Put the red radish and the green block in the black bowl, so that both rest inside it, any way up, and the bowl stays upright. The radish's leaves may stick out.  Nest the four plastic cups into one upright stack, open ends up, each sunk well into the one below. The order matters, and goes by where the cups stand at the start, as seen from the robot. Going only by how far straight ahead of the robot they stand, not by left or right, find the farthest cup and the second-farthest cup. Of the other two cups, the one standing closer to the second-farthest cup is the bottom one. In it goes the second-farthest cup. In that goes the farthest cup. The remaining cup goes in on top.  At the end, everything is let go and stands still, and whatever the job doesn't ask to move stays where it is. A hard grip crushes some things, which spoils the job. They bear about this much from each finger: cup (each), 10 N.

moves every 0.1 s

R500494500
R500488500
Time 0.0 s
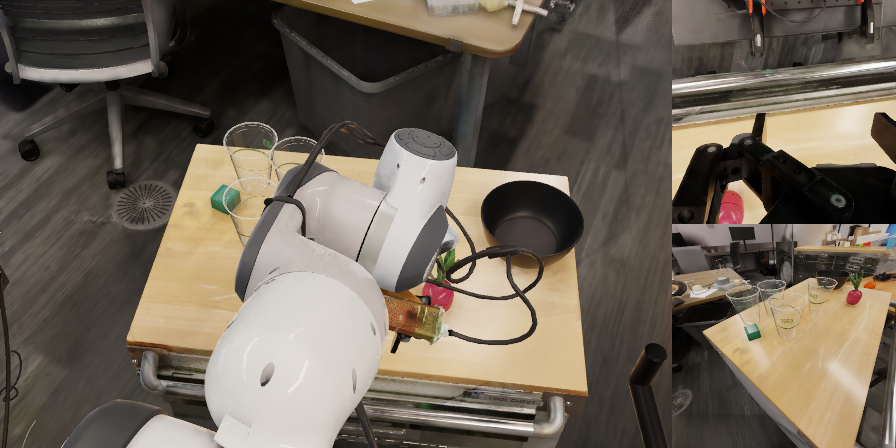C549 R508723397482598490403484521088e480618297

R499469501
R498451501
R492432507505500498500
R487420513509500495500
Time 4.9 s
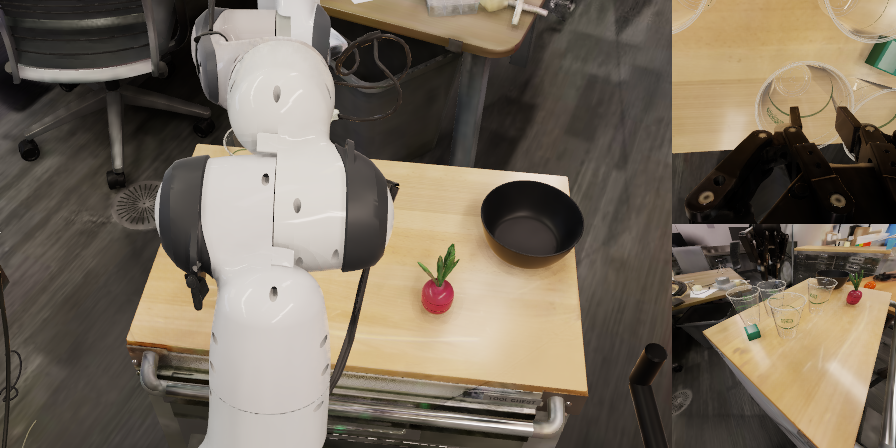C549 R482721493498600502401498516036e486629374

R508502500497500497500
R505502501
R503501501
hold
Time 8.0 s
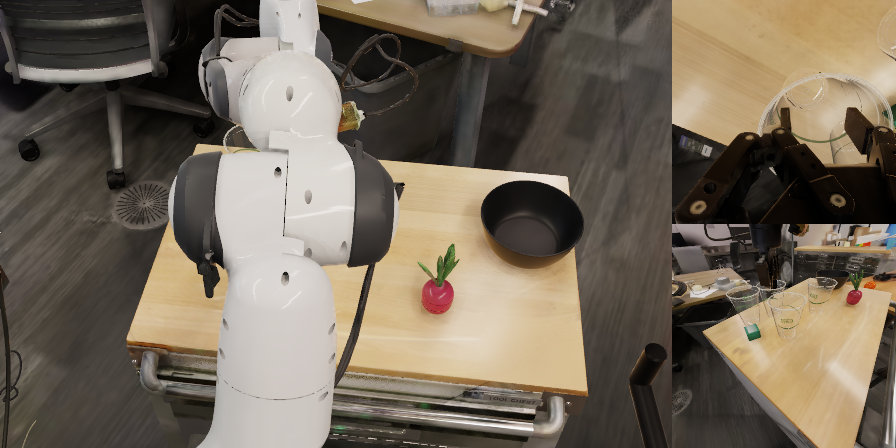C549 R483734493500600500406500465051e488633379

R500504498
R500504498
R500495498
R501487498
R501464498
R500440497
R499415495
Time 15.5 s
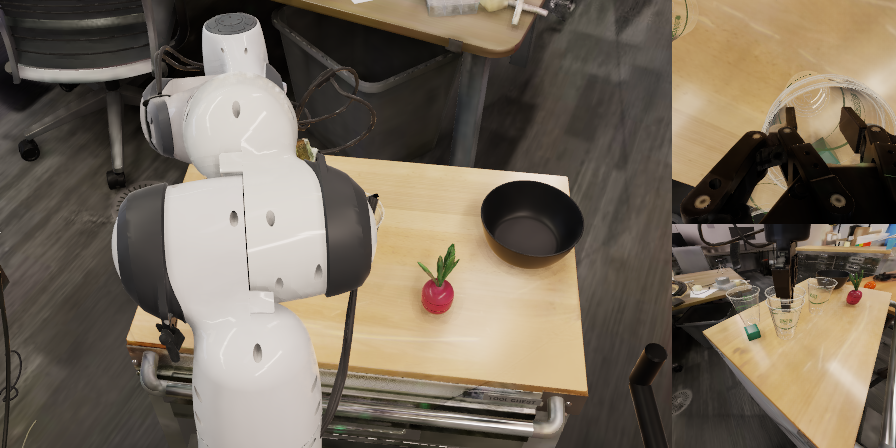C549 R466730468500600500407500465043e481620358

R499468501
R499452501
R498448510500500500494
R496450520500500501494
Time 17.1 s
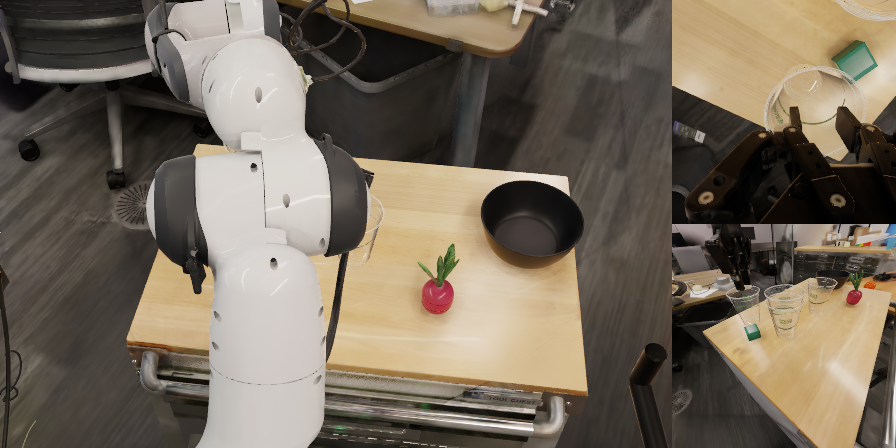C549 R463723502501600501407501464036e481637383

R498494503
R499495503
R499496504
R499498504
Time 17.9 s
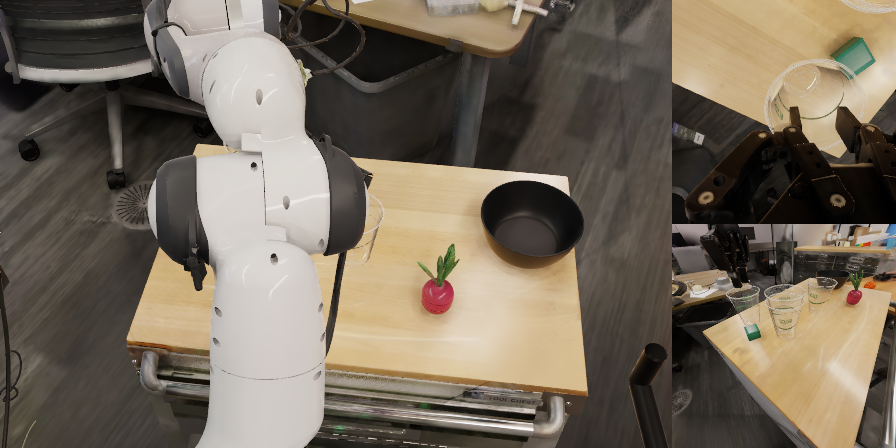C549 R463721503501600500406500465036e481639385

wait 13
R499505498
R499511498
R499522499500500501515
R499532500500500501515
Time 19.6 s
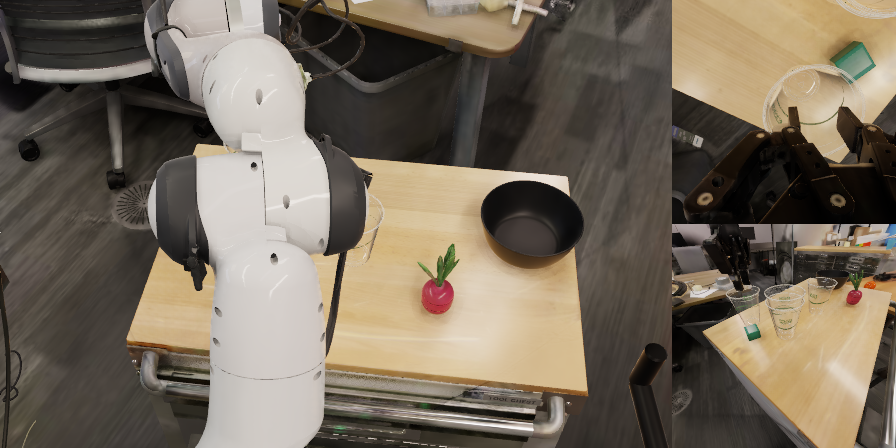C549 R463724502501600499406500465043e481639385

R499535503501500501513
R498536504
R498531506
R498525506
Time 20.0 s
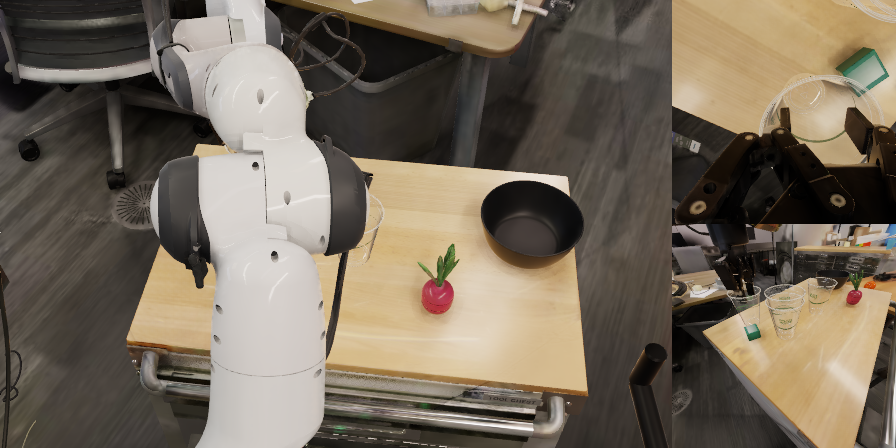C549 R463732501501600498406500465051e481640386

R498517506
R498514505
R498512505
R498512505
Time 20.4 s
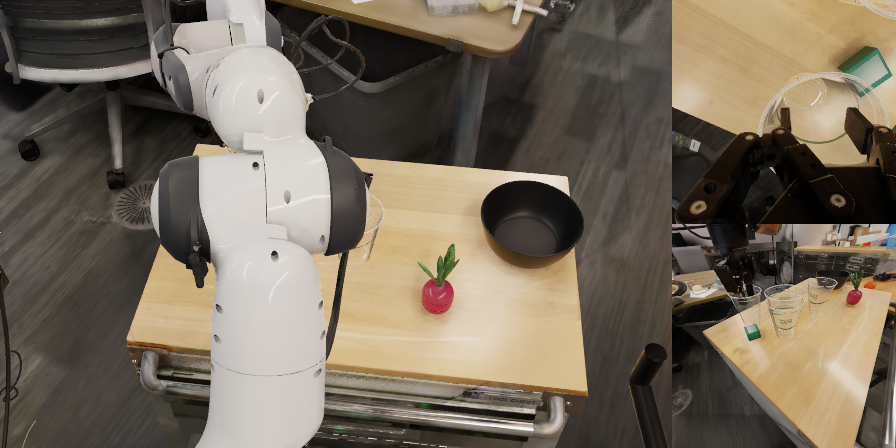C549 R463733501500600498407500465051e481640386

R498511505
R498511505
R499510504
R499508503
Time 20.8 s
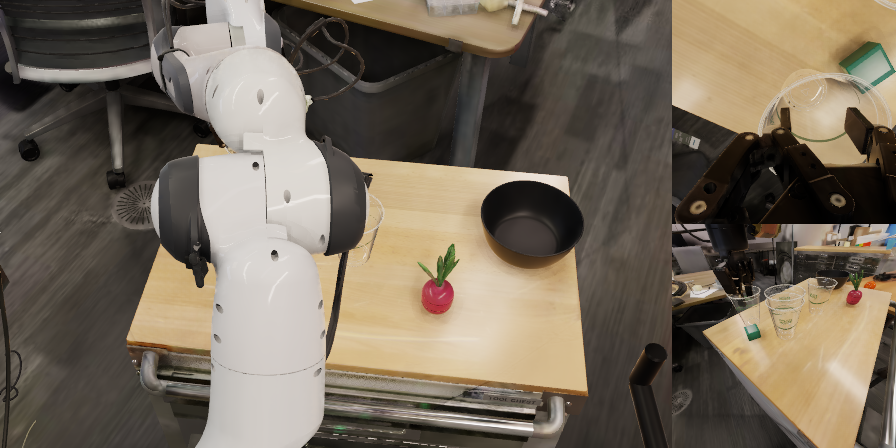C549 R463734502500600500407500464051e481640387

R500507501
R500507501
R500507501
R500499501
R500492501
R500470501
R500449501
R500423500
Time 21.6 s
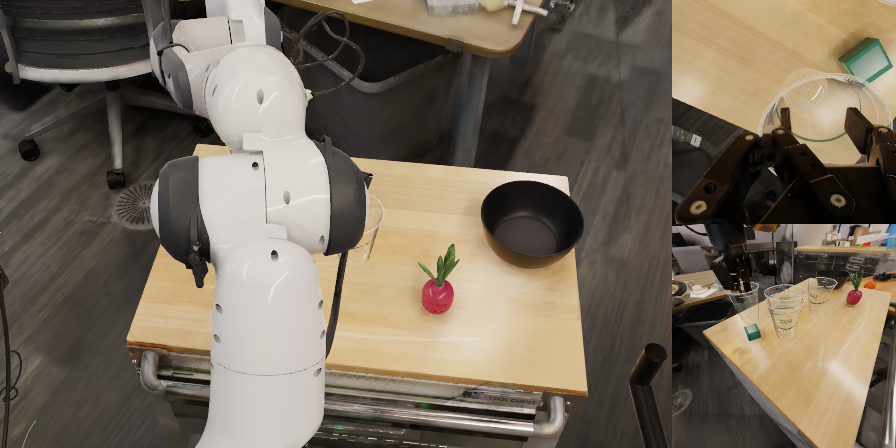C549 R463731503500600500407500464051e481640387

R500404498
R499402492
R499407488
R500431470
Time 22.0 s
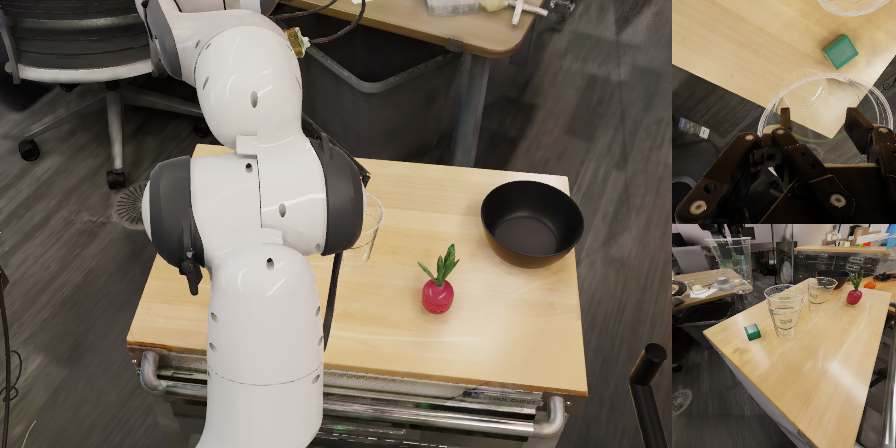C549 R463704502501600501406501466051e480636382

R502452454
R505476433
R508491416
R510498415
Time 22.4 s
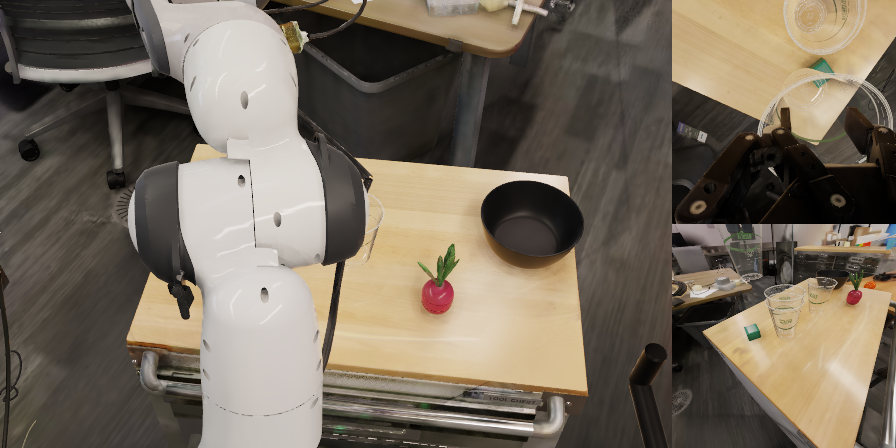C549 R463696492500600500406500465051e480628373

R511500419
R509500435
R507499450
R505498468
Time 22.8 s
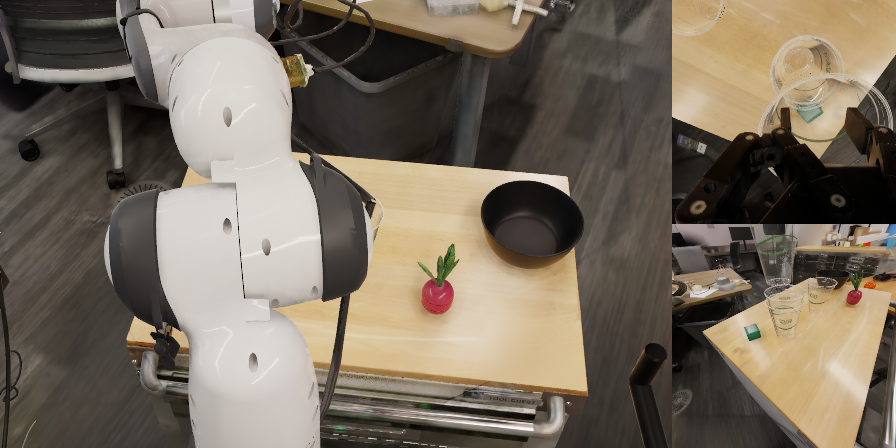C549 R465697472501600498406500466051e480619355

R503497481
R501495490
R500494494
R500494496
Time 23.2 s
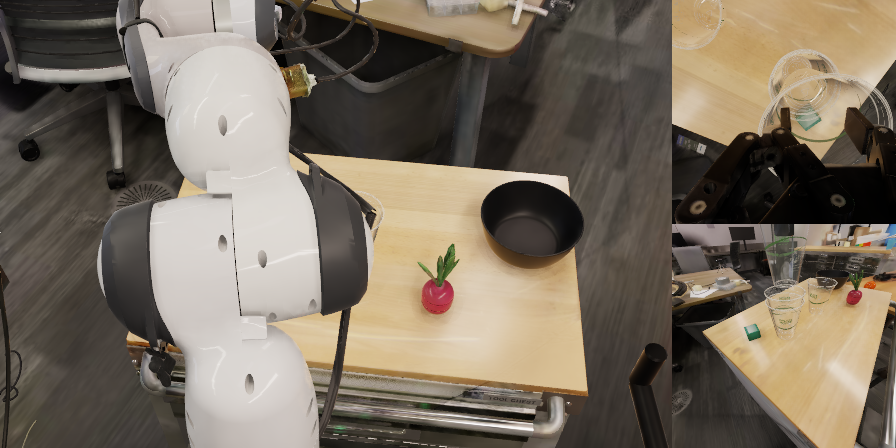C549 R466698469500600499406500465051e480617351

R499495498
R499496499
R498499501
R498500501
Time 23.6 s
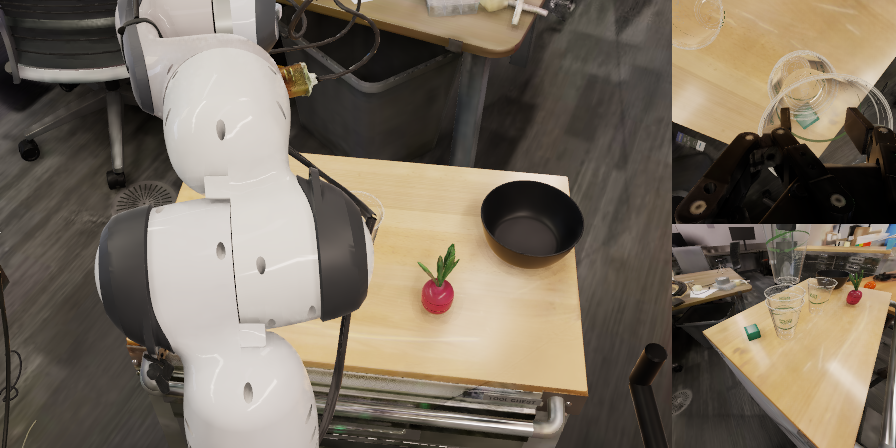C549 R466696468500600500406500465051e480617350

R499501502
hold
R500501502
R500501502
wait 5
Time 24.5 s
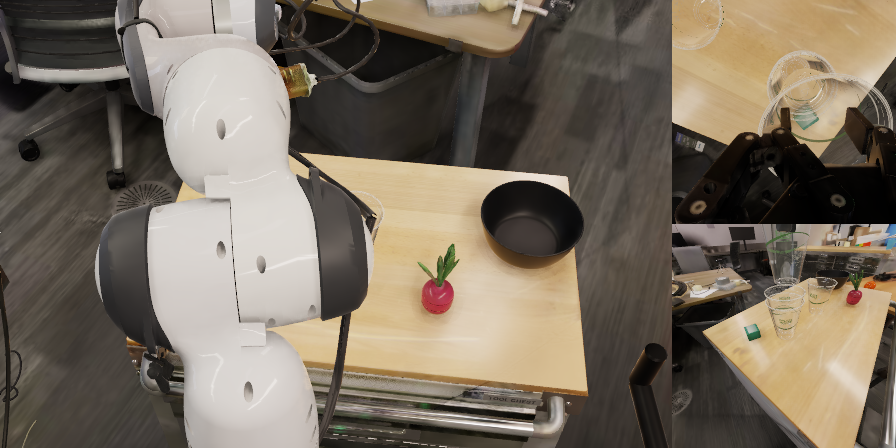C549 R466697468500600500407500464051e480617350

hold
R500499502
R500498502
R500498501
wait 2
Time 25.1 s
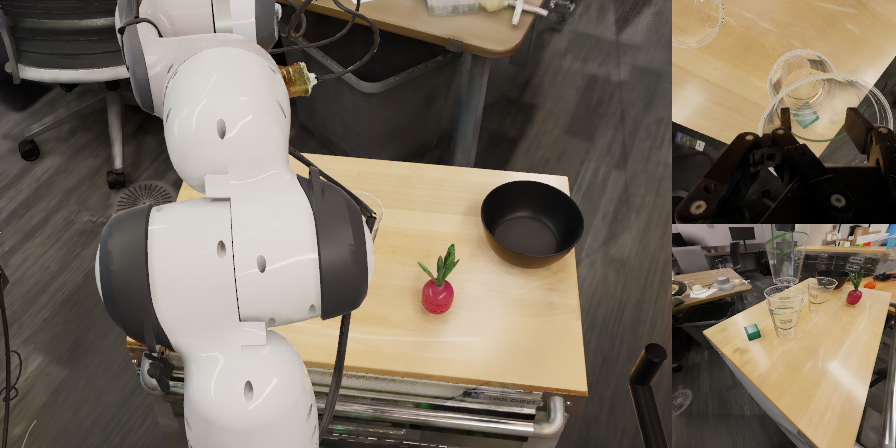C549 R466696469500600500407500464051e480617350

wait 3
R500507500
R499514500
R498534501
R498551501
R499561499
